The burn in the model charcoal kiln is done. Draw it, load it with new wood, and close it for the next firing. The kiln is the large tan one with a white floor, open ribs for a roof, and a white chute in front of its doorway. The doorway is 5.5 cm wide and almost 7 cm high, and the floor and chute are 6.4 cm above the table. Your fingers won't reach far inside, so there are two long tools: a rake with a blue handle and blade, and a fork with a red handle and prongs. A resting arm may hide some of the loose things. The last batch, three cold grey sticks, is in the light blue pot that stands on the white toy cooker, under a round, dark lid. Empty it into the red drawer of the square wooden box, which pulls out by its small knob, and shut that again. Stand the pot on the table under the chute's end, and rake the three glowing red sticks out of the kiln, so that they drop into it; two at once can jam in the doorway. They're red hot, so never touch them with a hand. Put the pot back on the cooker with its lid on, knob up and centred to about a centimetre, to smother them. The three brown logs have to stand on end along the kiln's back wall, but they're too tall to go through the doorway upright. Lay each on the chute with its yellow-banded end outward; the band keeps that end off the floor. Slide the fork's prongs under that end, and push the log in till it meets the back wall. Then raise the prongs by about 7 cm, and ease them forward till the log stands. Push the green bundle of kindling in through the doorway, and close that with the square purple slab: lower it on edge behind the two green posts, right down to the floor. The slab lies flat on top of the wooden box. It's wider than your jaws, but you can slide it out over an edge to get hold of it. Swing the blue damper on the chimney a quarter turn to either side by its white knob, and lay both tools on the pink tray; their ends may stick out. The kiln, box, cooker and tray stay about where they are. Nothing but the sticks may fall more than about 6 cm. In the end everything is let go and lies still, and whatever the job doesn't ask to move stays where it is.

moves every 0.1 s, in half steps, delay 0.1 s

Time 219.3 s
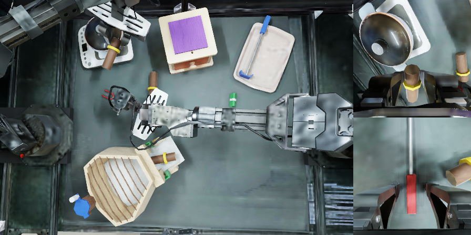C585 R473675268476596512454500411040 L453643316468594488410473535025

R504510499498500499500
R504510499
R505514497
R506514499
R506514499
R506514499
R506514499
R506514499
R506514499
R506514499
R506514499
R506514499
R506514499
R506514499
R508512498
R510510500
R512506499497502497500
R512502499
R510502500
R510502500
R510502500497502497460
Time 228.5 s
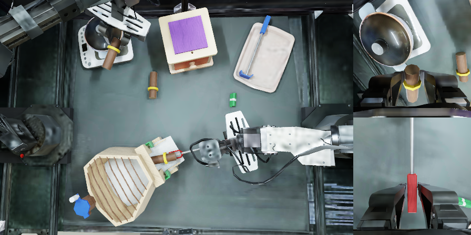C585 R534658245484599496524500403015 L453643316468594488410473535025

R441482488
R432492482
R427492481499500506490
R425488481499500506490
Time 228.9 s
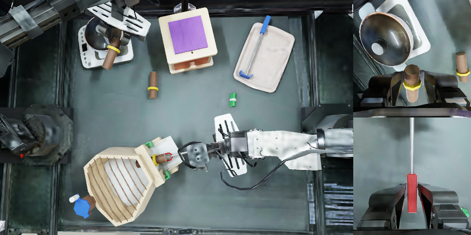C585 R526657243483598496523500403015 L453643316468594488410473535025

R425484481499502506490
R426482483499502506490
R423480482499502506490
R426480485499502506490
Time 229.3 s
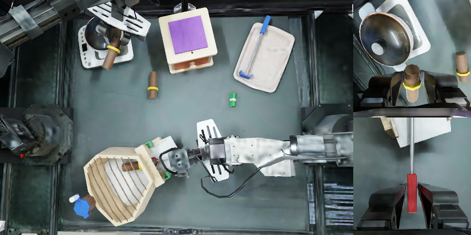C585 R515657240482598496524500403015 L453643316468594488410473535025

R433480486
R441478488
R450480490
R462470495498502517490
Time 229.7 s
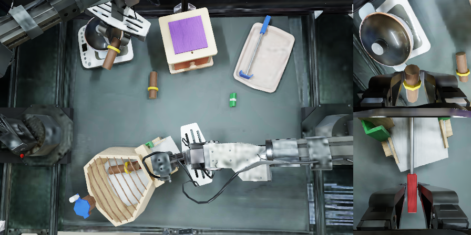C585 R506657237482598496523500403015 L453643316468594488410473535025

R469460501495500528490
R465454498493502537490
R458450498491502539490
R452458495494502532490
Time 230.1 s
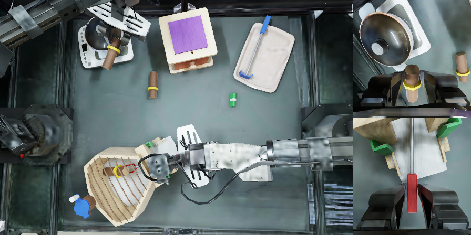C585 R500655236470595493524500403015 L453643316468594488410473535025

R447466495496502524490
R458470496496502517490
R462474495497502513490
R468474496499500511490
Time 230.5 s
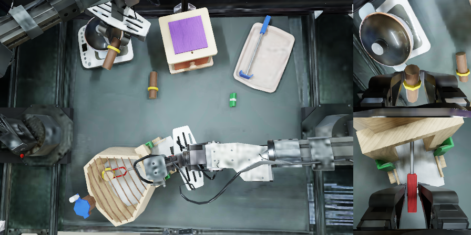C585 R494653234460591490523500403015 L453643316468594488410473535025

R470474495498500509490
R472474497498502507490
R472476497499502506490
R495472505
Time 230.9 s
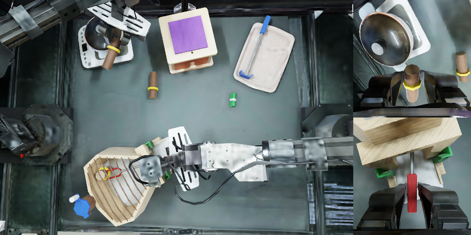C585 R491653234459591490523499403015 L453643316468594488410473535025

R515466513
R535470516500500502490
R544468520502500501490
R558474525502502493490
